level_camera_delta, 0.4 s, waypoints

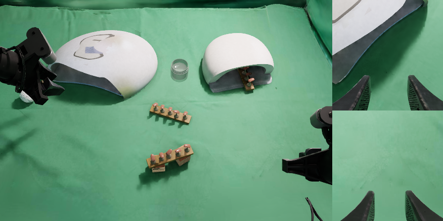R 271 529 204, 1 87 49, 100 -1 0, 29. L -264 576 410, 41 85 32, 53 7 -85, 37. Camera 681, 0 86 50, 100 0 0

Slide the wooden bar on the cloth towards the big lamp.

R500500500500500500501 L562493498502527504499
